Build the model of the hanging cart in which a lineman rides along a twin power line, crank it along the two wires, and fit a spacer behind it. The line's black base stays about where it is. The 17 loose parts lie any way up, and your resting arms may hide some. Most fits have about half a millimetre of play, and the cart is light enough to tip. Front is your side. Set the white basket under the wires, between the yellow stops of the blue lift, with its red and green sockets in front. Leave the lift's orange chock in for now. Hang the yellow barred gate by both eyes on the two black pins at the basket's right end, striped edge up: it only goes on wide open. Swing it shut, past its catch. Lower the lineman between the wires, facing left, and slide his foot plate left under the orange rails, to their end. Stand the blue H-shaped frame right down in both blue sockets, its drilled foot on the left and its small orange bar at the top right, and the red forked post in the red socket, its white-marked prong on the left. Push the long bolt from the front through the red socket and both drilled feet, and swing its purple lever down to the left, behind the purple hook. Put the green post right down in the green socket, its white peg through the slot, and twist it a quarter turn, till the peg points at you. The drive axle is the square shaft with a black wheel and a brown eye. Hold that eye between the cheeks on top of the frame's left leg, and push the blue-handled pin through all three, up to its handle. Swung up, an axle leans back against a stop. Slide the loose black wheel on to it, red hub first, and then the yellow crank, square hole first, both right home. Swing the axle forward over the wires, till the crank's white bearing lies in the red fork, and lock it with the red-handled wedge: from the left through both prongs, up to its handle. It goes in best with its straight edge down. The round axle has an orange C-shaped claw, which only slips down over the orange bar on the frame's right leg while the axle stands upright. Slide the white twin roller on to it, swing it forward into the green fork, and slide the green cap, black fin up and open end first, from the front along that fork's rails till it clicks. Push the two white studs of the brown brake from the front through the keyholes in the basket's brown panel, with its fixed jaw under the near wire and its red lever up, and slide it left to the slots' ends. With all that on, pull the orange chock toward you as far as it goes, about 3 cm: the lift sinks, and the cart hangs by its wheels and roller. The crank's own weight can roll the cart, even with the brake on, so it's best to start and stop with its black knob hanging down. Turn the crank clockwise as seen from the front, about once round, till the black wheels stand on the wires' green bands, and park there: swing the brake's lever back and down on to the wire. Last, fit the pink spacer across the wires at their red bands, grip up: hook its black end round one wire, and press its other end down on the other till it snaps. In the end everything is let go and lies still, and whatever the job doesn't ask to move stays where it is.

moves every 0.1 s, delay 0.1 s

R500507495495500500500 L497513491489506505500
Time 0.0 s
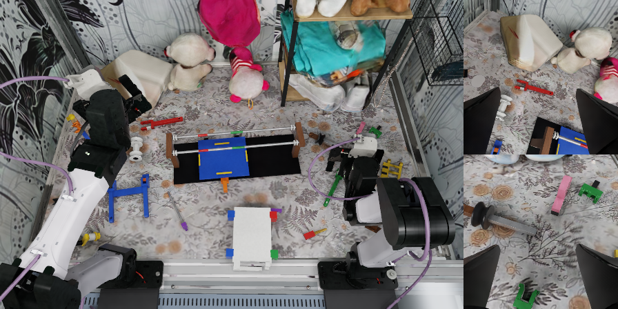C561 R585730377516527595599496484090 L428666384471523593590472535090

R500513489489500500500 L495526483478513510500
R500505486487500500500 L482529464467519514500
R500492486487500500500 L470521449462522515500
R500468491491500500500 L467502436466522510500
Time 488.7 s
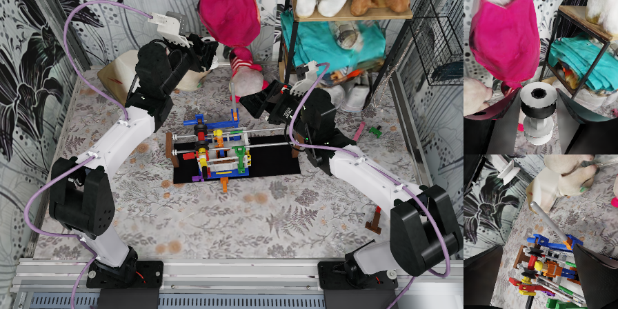C561 R511675386438508578561567542083 L484652417551490586584482448040

R522480476544495483493 L524495486501506499490
R522479475544496483500 L524495485501506499490
R522481473543497483494 L523494485501506499490
R522484472541498484500 L522494485501506499490
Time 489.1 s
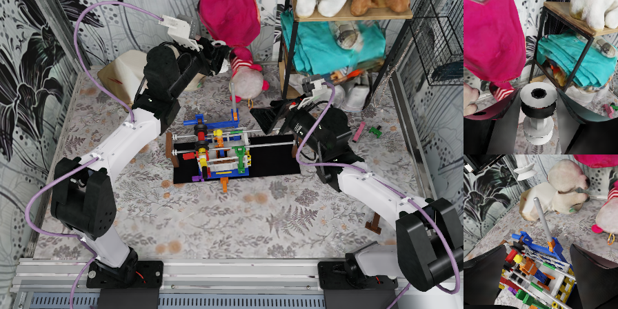C561 R518674381435492575568539563075 L491652413556491583581482444040

R520491473534498486495 L518497486501505499490
R517497475528499487500 L515500486501504499490
R512499479520499491500 L510504489501503499490
R508501483513498493500 L506507491
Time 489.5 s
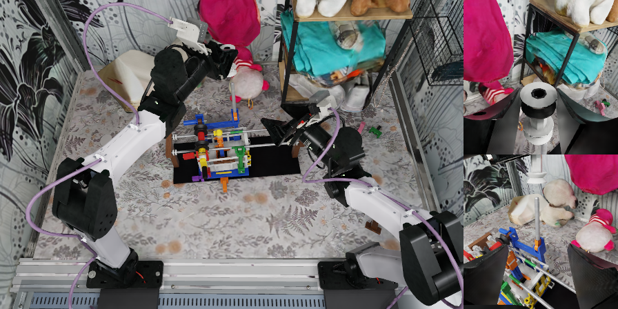C561 R524674375433481571571510570070 L497653410560491580578482440040

R506500488509498496500 L503505493
R505499490507499497500 L501502494
R504500491505499498500 L501498495
R503501491504499499500 L501495495
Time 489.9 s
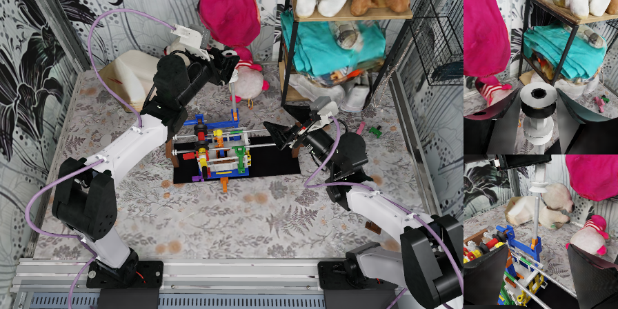C561 R524674374432479570571505570070 L497656409560491580578482440040

R503501491504499499500 L502494496
R503501491504499499500 L502495496
R502501493503499499500 L501495496
R502498496 L501496496
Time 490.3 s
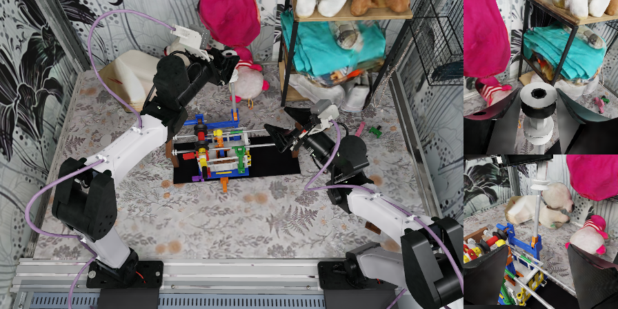C561 R525674373431479570571503571070 L497656409560491580578482439040

R501498498 L501497496
L501498497
R500502500
R500502501
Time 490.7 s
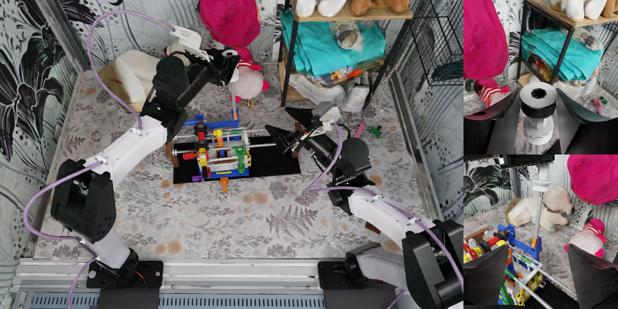C561 R525673372431477569570501571070 L498654408560489579577482439040

R500502501 L499502501
R500502501 L499502501
R500502501
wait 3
L500502500
L500502500
L500504499
L500504499
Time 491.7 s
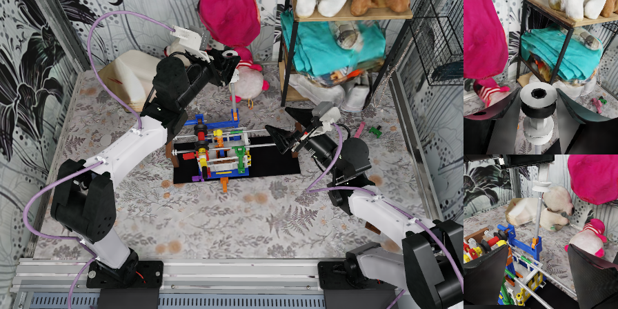C561 R525673372431477569570501571070 L498655408560489579577482439040

L501505498
L501503497
L502501497
L502500496
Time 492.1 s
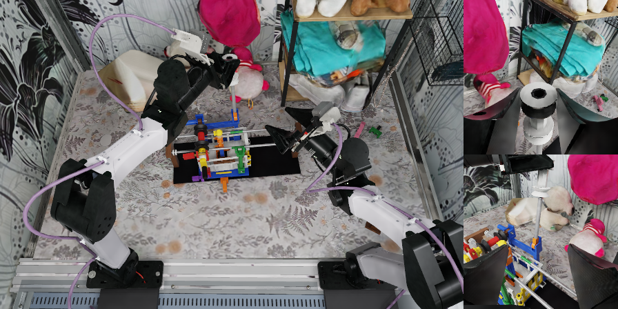C561 R525673372431477569570501571070 L497658408560491579577481439040

L502499496
L502499497
L501499497
L501500497
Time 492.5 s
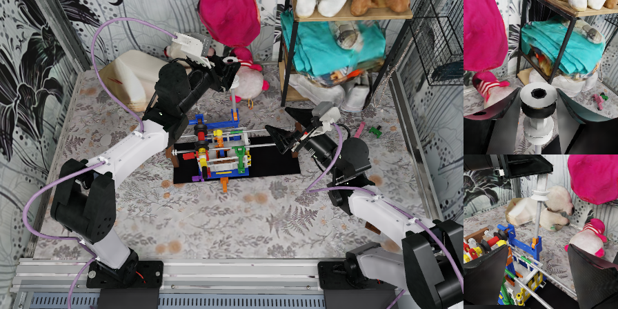C561 R525674372431477569570501571070 L498659407560491579577481439040

L501501497
L502501497
L502499498
L501497498
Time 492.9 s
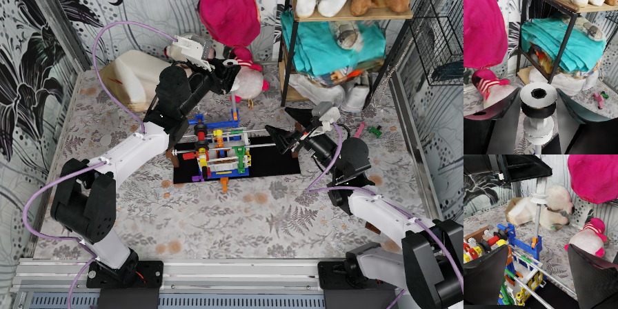C561 R525674372431478569570501571070 L498661406560491579577481439040

L501496499
L501496499
L501496499
L501497499
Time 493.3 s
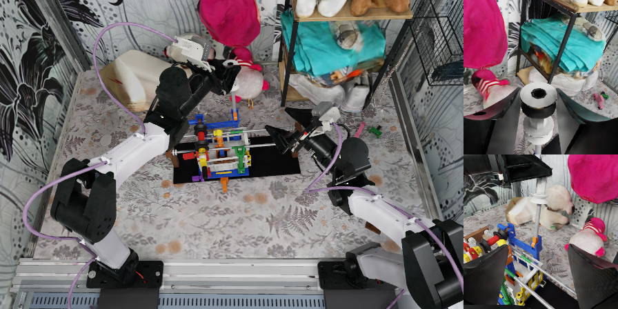C561 R525674372431478569570501571070 L498661406560490579577481439040

L501497499
L501498499
hold
hold
